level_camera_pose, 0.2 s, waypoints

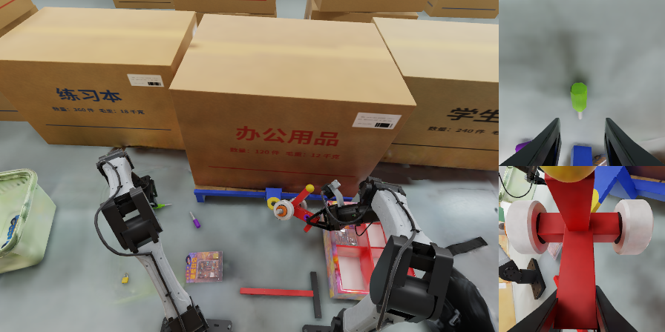R 199 697 341, -82 56 13, 54 67 50, 28. L -347 812 473, 25 97 7, -24 -1 97, 42. Camera 863, 1 79 62, 100 -1 0
R550674335418556513554567550028 L413703368525597507476499597042

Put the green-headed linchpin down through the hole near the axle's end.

R550674335418556513554567550000 L413707368522597509476497597042
